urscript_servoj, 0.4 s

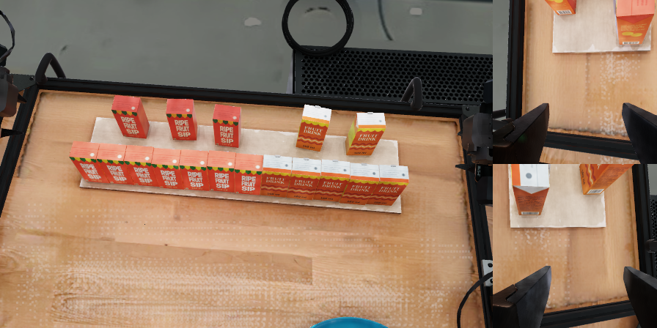R joints -76 62 49 -55 -17 -72, 217 -359 153, 28 38 -88, 96 -6 28, 49. L joints 79 63 50 -56 17 77, 220 370 153, 27 -35 -89, -96 -3 -28, 49. Camera -160 -30 848, 42 2 -91, 8 -100 1
servoj([-1.3209, 1.0769, 0.8592, -0.9604, -0.2958, -1.2574]) # right
rq_move(98) # right
servoj([1.3768, 1.0952, 0.8679, -0.9816, 0.2967, 1.3436]) # left
rq_move(97) # left

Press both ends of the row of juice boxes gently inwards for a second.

halt
